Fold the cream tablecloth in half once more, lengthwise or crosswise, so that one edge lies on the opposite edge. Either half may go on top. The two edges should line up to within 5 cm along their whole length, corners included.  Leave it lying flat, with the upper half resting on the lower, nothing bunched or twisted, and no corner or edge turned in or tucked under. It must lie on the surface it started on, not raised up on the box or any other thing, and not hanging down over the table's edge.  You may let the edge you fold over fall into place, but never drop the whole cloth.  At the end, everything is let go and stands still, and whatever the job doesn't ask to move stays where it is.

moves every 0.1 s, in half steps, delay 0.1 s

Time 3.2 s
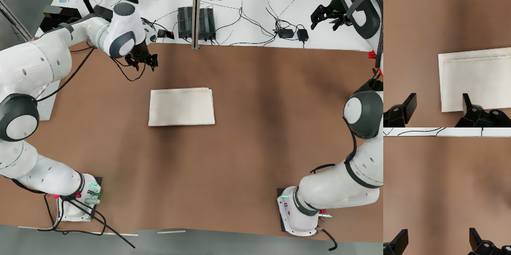C565 R632670444498599511600502498089e625627322 L444717430500599514600500498070e375624326

L574532508506496501495
L577534512506496501495
L586538512509494500500
L572530512506496501500
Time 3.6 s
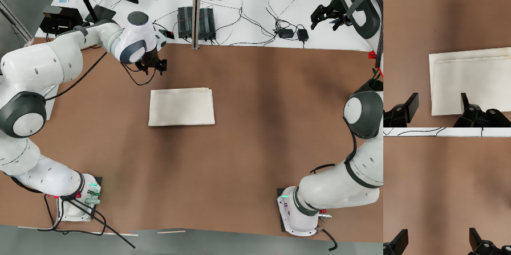C565 R632670444498599511600502498089e625627322 L453722429500599516600500499065e378626330

L577534512506496501500
L581534512507496499500
L589538513509496500500
L574532513507496499500
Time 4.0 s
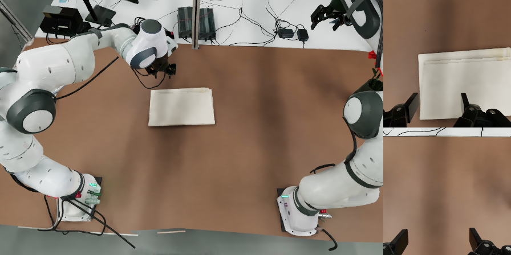C565 R632670444498599511600502498089e625627322 L464728429499598518600501500065e383630335

L578534510507496499495
L581536512507496499495
L589540513507496499500
L574532513507496499500
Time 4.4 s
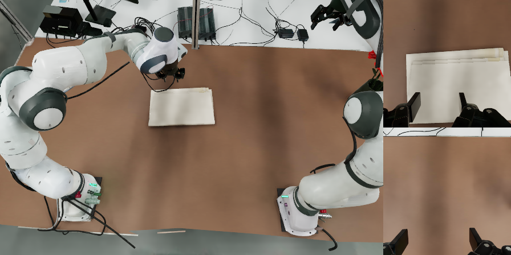C565 R632670444498599511600502498089e625627322 L474734428499598520600501500060e388634339

L579538513507496499500
L580540513507496499500
L589544515509496500500
L574534517507496499500
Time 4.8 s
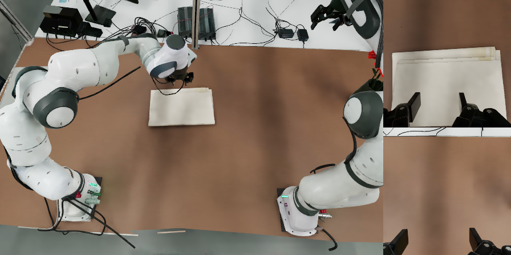C565 R632670444498599511600502498089e625627322 L484741427499598521600501501060e394639343

L577540516509496500495
L579542517509496500495
L587548519510494498500
L572538518509496500500
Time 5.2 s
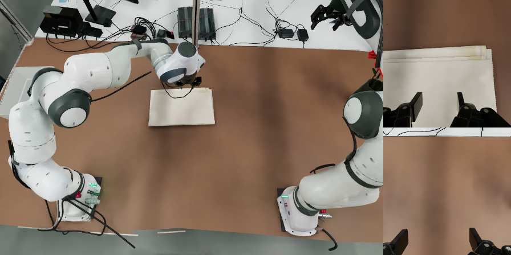C565 R632670444498599511600502498089e625627322 L493747426499597523600501502055e400645346

L574542517509496500500
L578546519509496500500
L585552518509496500500
L570542517507496499500
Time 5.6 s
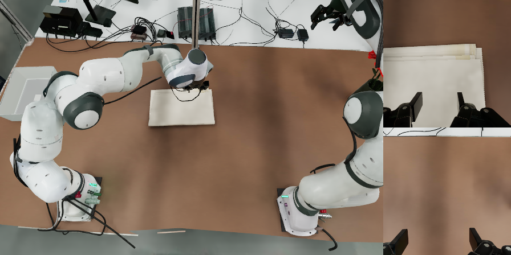C565 R632670444498599511600502498089e625627322 L503754426499597525600500502055e407652348

L568548516506496501500
L568552516506496501500
L570554517505496503500
L559546516505496503500
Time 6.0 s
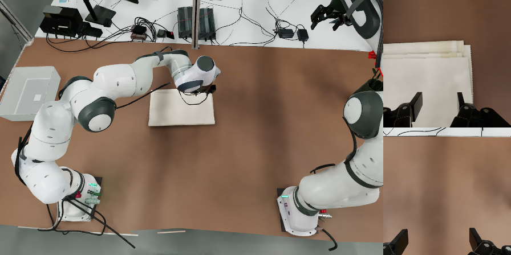C565 R632670444498599511600502498089e625627322 L512762425500597525600499502055e413661350

L550546516505496503500
L541540516505496503500
L534536517505496503500
L528530516504496504500
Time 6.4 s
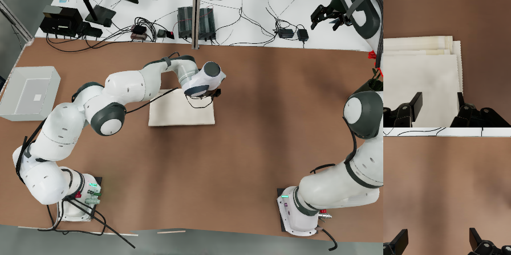C565 R632670444498599511600502498089e625627322 L518769425501597525600499502055e418669351

L524524514504496504500
L521518513505496503500
L518514513505496503500
L516512513505496503500
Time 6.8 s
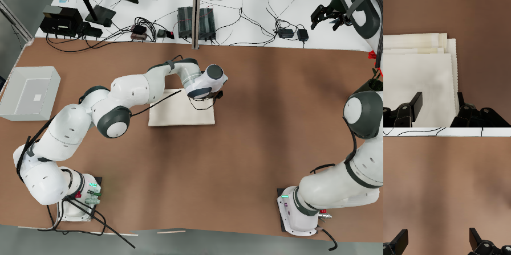C565 R632670444498599511600502498089e625627322 L521774425501597525600499503055e421675351

L514510512505496503500
L515512510504496504500
L511508510504496504500
L509502509504498504500
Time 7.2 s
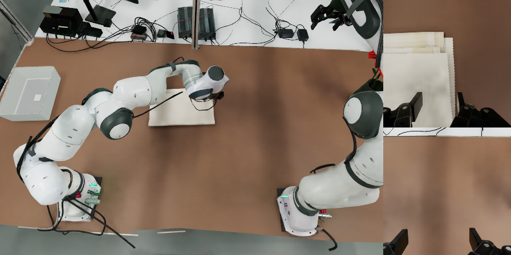C565 R632670444498599511600502498089e625627322 L522776426500597525600499503055e422678351

L506498510505498503500
L504496511505498503500
L502494510504498504500
L502494510504498504500
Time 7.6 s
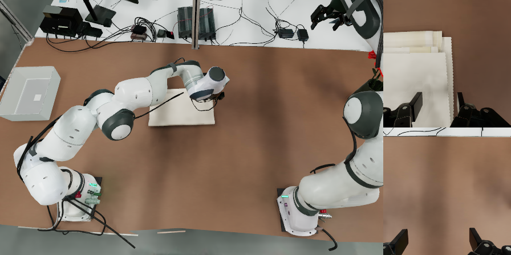C565 R632670444498599511600502498089e625627322 L523776426500597526600499503055e423680351

L502496505504498504500
L503498504
hold
hold
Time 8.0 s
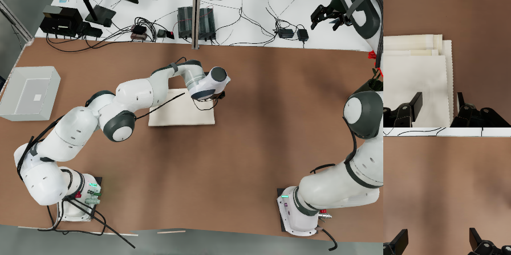C565 R632670444498599511600502498089e625627322 L523776426498596527600501503055e423681350

hold
hold
hold
hold
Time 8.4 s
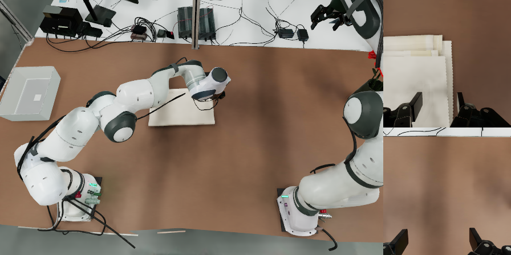C565 R632670444498599511600502498089e625627322 L523776427498596528600501504055e424682350

hold
L500504496
L501510494
L502516492
L504520491498498499500
L505522489
L510520489
L511520492
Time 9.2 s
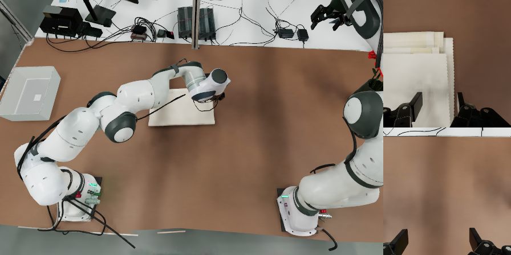C565 R632670444498599511600502498089e625627322 L523779426497596527600502505055e424683350

L510520494
L510518498
L509520500
L510520503
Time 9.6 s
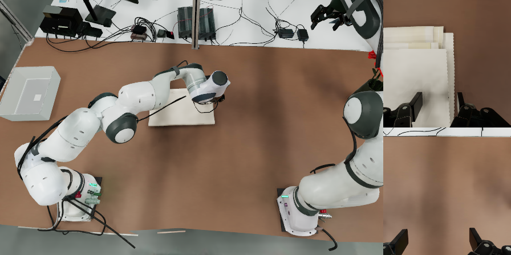C565 R632670444498599511600502498089e625627322 L523781425497596526600502505055e425685350

L510518503
L512520504
L512520504
L512520504
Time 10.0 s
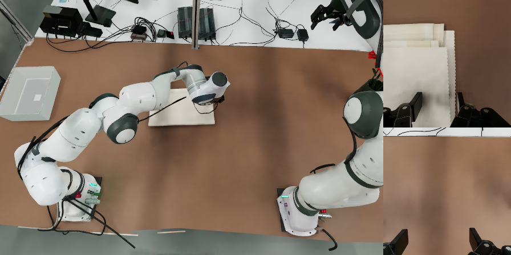C565 R632670444498599511600502498089e625627322 L523784425496597526600503505055e425686350

L512524504504500496500
L512528504503500495500
L513530502
L500500500500500500500
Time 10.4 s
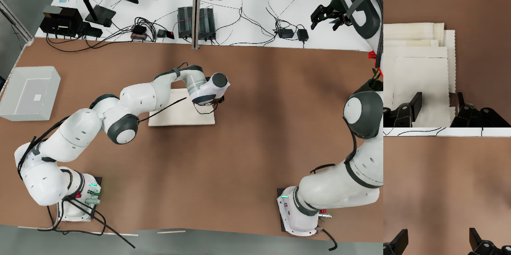C565 R632670444498599511600502498089e625627322 L523784425496596527600503506055e425687350

L500500500
hold
hold
L499502497500500500460
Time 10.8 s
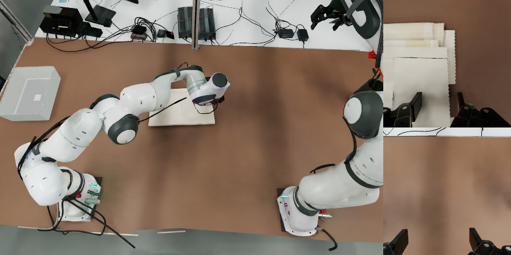C565 R632670444498599511600502498089e625627322 L523784425496596527600502506055e425687350

L499502497500500500460
L499502497500500500460
L497504496500500500460
L496506496499500502471
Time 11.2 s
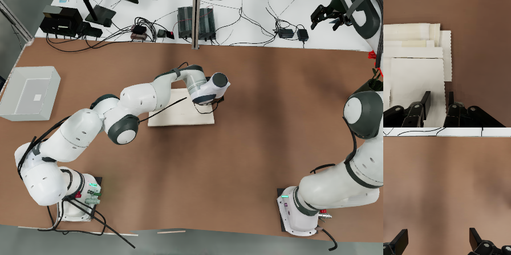C565 R632670444498599511600502498089e625627322 L523784425496596527600502506020e425687350

L496506496497500501481
L496506496497500501491
L497504496498500499492
L497504496498500499492
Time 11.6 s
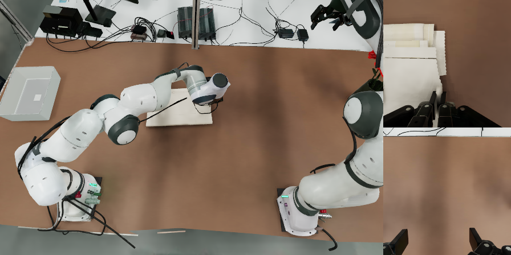C565 R632670444498599511600502498089e625627322 L523784425496596527600503506009e425686350

L497504496
L499502497
L499502497
L499502497
L499476497498500495492
L497452496498500490492
L487412496498500486492
L478376496500500482492
L478386496501500485492
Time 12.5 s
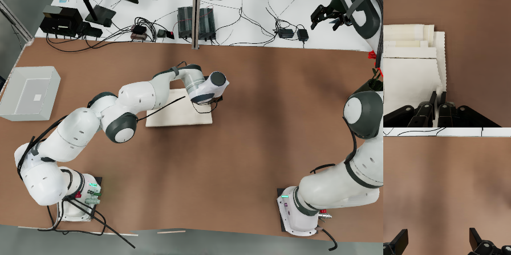C565 R632670444498599511600502498089e625627322 L522779426500596527600498507009e423680350

L480412490501502489492
L490446484501502494492
L500472482
L508484484
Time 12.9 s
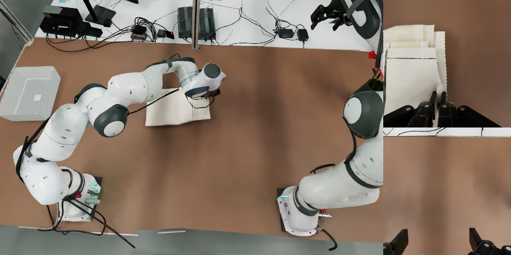C565 R632670444498599511600502498089e625627322 L518770426502596527600496507009e419670350

L512484490
L511480496
L506480501
L502484505
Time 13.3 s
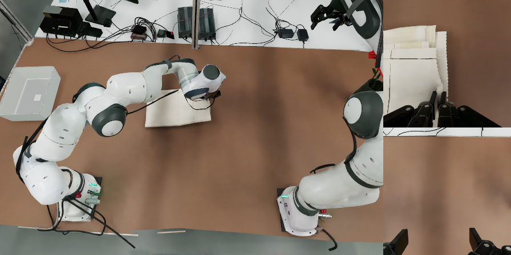C565 R632670444498599511600502498089e625627322 L520769424504596526600494506009e418668350

L500492504
L500500504
L501504503
L501504503
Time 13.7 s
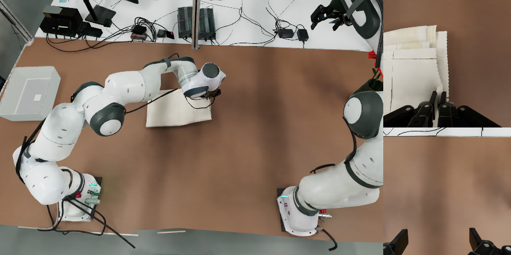C565 R632670444498599511600502498089e625627322 L520768424505596527600493507009e418667350

L501504503
L502504505
L503502504
L503502504
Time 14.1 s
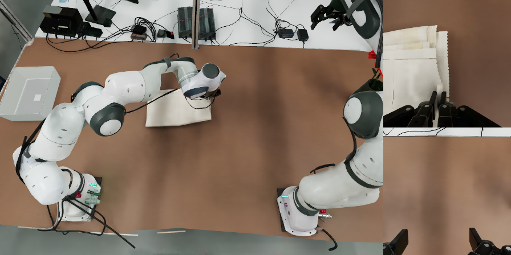C565 R632670444498599511600502498089e625627322 L519768424504596527600494506009e418667350

L503502504
L504502502
L504502502
L504502502
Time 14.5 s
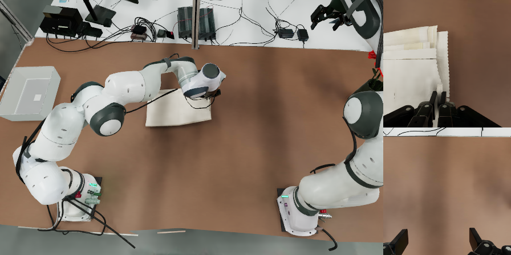C565 R632670444498599511600502498089e625627322 L519768425504596527600494506009e418667350

L504502502
L504502502
L504502502
L504502502
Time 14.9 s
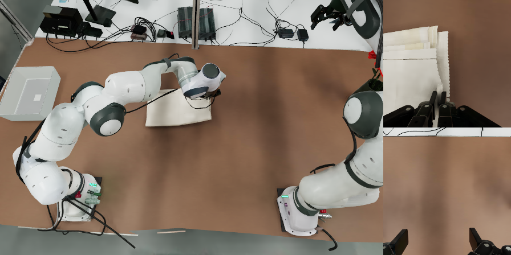C565 R632670444498599511600502498089e625627322 L519768425504596527600494506009e418667350

L504502502
L504500502
L504500502
hold
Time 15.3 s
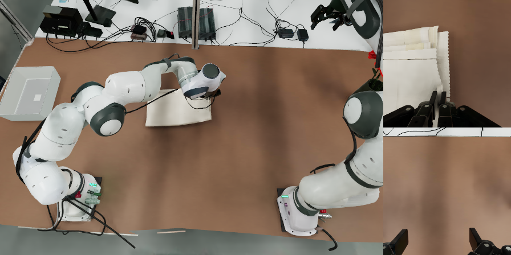C565 R632670444498599511600502498089e625627322 L520768425504596527600494506009e418668350

hold
hold
hold
hold
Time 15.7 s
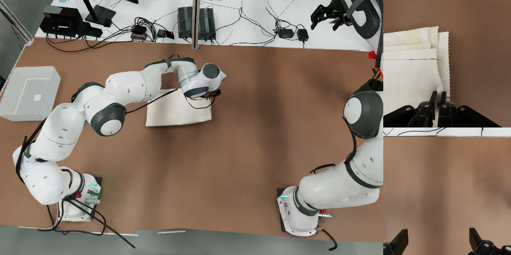C565 R632670444498599511600502498089e625627322 L520768425505596527600493506009e418668350

hold
hold
hold
hold
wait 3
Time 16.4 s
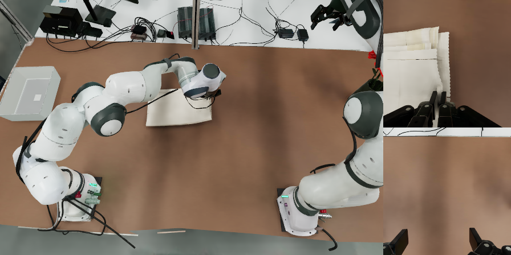C565 R632670444498599511600502498089e625627322 L520768425505596527600493506009e418668350

hold
hold
hold
hold
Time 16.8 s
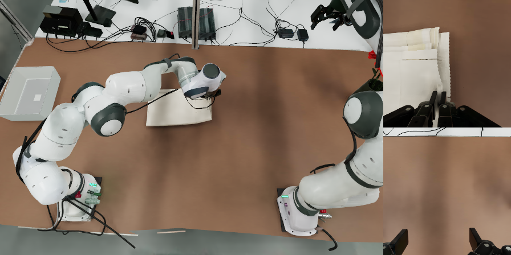C565 R632670444498599511600502498089e625627322 L520768425505596527600493506009e418668350

hold
hold
hold
hold
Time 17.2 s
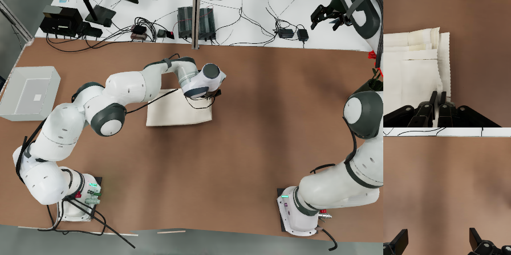C565 R632670444498599511600502498089e625627322 L520768425505596527600493506009e418668350

hold
hold
hold
hold
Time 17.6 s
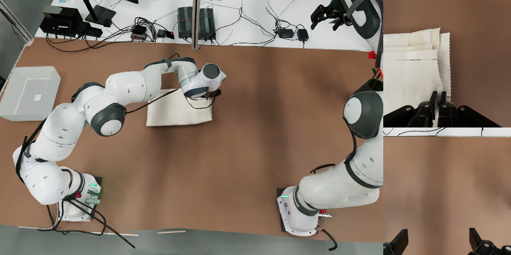C565 R632670444498599511600502498089e625627322 L520768425505596527600493506009e418668350

hold
hold
hold
hold
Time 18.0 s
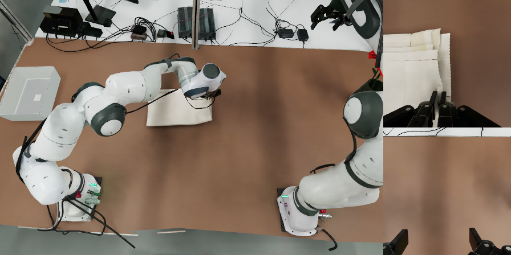C565 R632670444498599511600502498089e625627322 L520768425505596527600493506009e418668350

hold
hold
hold
L493474501500500496492
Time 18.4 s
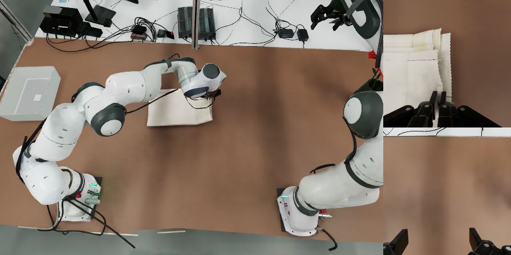C565 R632670444498599511600502498089e625627322 L520768425505596527600493506009e418667350

L489448499500500491492
L476404499501502485492
L460366496500502478492
L428352487500502473492
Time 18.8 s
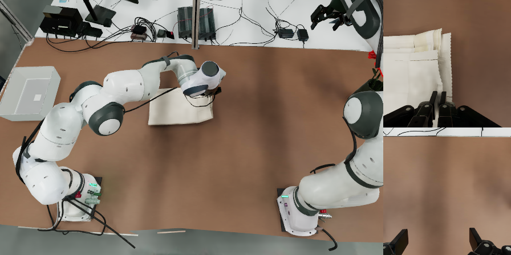C565 R632670444498599511600502498089e625627322 L520762427508595529599490506009e415664350

L398352476498502472492
L407398467496504480492
L399430461496504485492
L401452457496504485492
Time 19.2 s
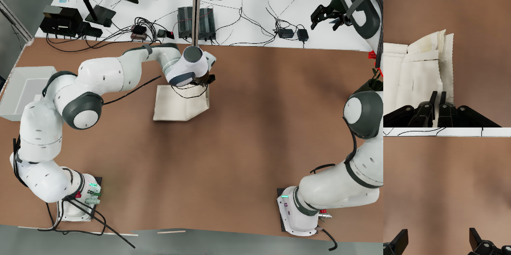C565 R632670444498599511600502498089e625627322 L510742429519593531597478507009e402647346

L401460457497506483492
L416468462496504485492
L408470465498504486492
L403472467499502484492
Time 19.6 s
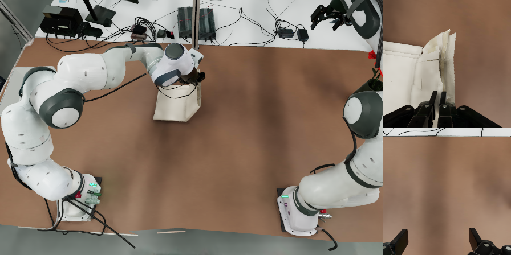C565 R632670444498599511600502498089e625627322 L500738427525592529596472506009e393638342

L394474467499502484492
L408478470500502487492
L403486471502502487492
L401494470503502486492
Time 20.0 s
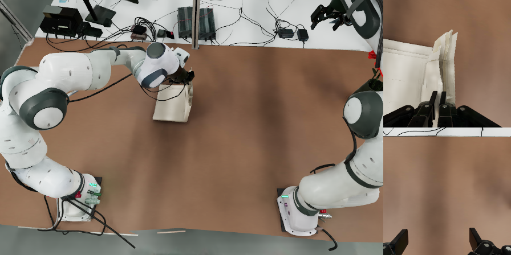C565 R632670444498599511600502498089e625627322 L488736426530591529594467506009e385632338

L394502471502502483492
L408502474503500486492
L404512477504500487492
L403518476505500485492
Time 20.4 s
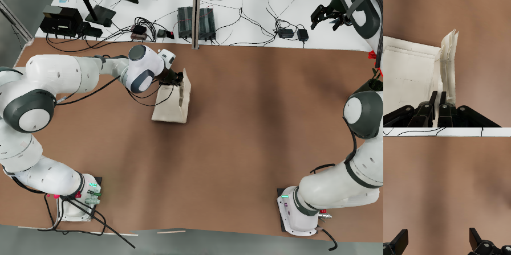C565 R632670444498599511600502498089e625627322 L477737425538589527591460506009e379628334

L395526477506500483492
L407522480505500489492
L403530483507498490492
L407536485507498490492
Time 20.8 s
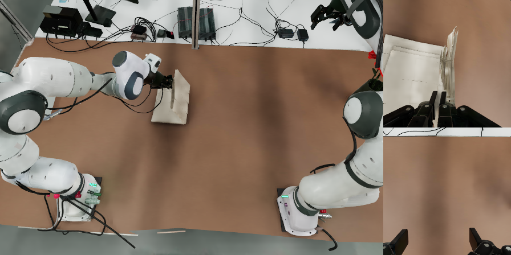C565 R632670444498599511600502498089e625627322 L468741423545585527588452506009e375626332

L402544487508498488492
L414540488508498493492
L415548491508498493492
L420558496507498490492
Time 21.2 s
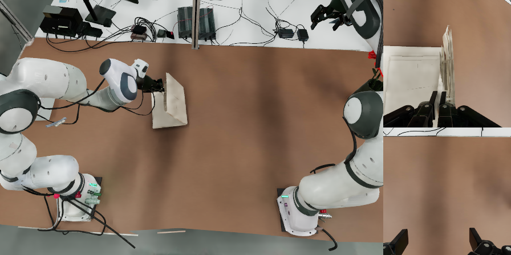C565 R632670444498599511600502498089e625627322 L458746422551581528584446505009e370626333

L415570496504498487492
L429560498503498490492
L435566501502498487492e292638669
L442572500501498485492e262690672
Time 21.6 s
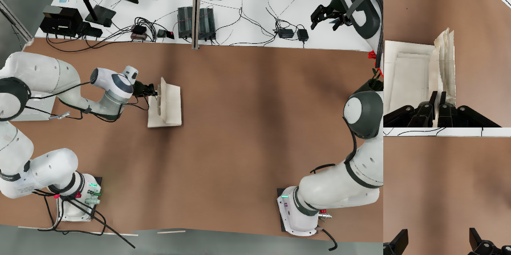C565 R632670444498599511600502498089e625627322 L447754421556577530580440503009e356633345

L442582496501498480492e251722657
L453570492501498480492e288700620
L462568490498498477492e318690586
L475562483496498476492
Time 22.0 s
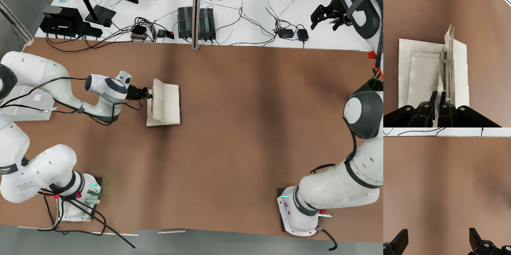C565 R632670444498599511600502498089e625627322 L439764423560574531577436503009e334651360

L485546481497498483492
L487538482500500491492
L490526484502500496523
L490516484504502502523
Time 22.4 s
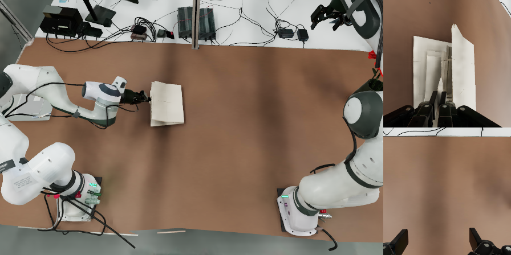C565 R632670444498599511600502498089e625627322 L438770422567568530570429506010e319668365

L490510484504502506521e496500498
L487508485503502508511e503486495
L482508487503502508500
L482508487503500508500
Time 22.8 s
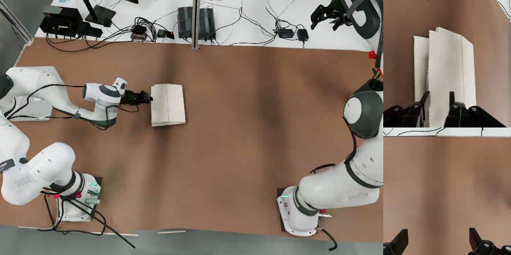C565 R632670444498599511600502498089e625627322 L439770422568567530569428505032e318671366

L482508487503500508500
L485506490501500507500e505480494
L489502495e505480494
L492500498
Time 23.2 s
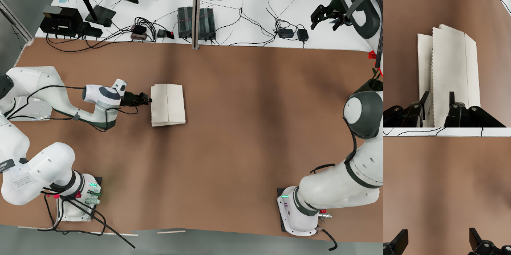C565 R632670444498599511600502498089e625627322 L437772420566569531571430504032e318671365

L495498502
hold
L485482499500500504508
L472468497500500509508
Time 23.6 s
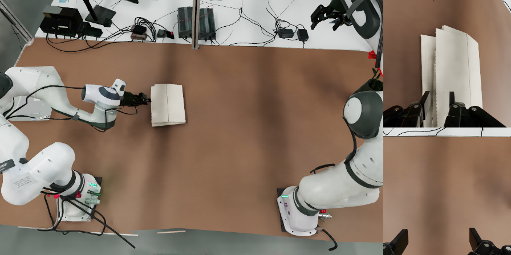C565 R632670444498599511600502498089e625627322 L436771421565570532572431504034e319667364

L453436496498500517513e572320411
L441410493496502521507e620262359
L447418489496502522505e626278360
L436410493500502531507e676268318
